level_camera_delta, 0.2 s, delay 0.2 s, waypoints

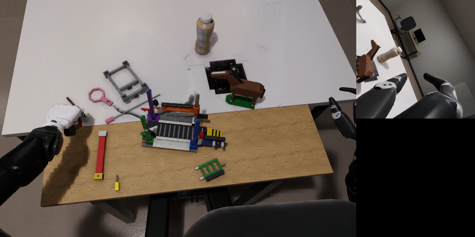R 379 554 341, -59 2 80, 35 -89 28, 25, tips -1 93 171, -1 139 178, -14 100 120, -32 100 120, -50 102 118. L -325 805 383, 6 99 13, 2 -13 99, 10, tips -1 105 161, -4 136 172, 7 102 116, 26 106 115, 44 111 111. Camera 872, 0 90 45, 100 0 0

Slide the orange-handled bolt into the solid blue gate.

R500500501499500500506t500501500i500499500r500500500 L540500470507529515490i500500500
